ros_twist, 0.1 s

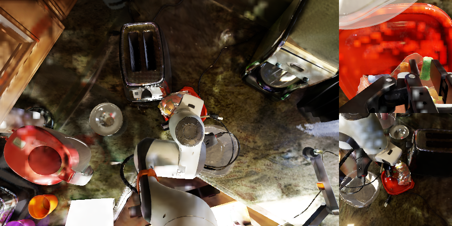R 482 -124 45, 20 -3 -98, -14 99 -5, 21. Camera 384 -60 996, 13 -4 -99, -25 -97 0

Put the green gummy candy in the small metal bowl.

twist: {linear: {x: 0.008, y: -0.003, z: -0.020}, angular: {x: 0.00, y: 0.00, z: 0.00}}
gripper: {position: 0.021}
